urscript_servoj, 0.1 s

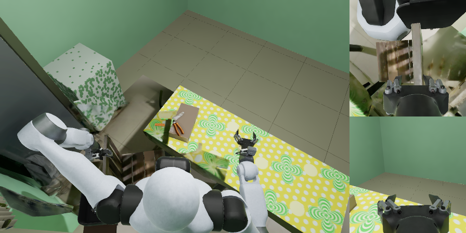R joints -88 58 44 121 40 -22 14, 493 -417 876, 94 -20 -28, -20 -98 3, 90. L joints 103 46 -8 -105 39 -21 -12, 314 424 745, 3 -17 -99, -16 97 -17, 60. Camera -102 -11 1965, 52 3 -85, 5 -100 0
servoj([-1.5326, 1.0039, 0.7726, 2.1164, 0.6929, -0.3916, 0.2499]) # right
rq_move(0) # right
servoj([1.8019, 0.7995, -0.1412, -1.8280, 0.6860, -0.3651, -0.2167]) # left
rq_move(86) # left

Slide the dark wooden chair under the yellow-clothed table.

servoj([1.8001, 0.7942, -0.1285, -1.8127, 0.6990, -0.3726, -0.2318]) # left
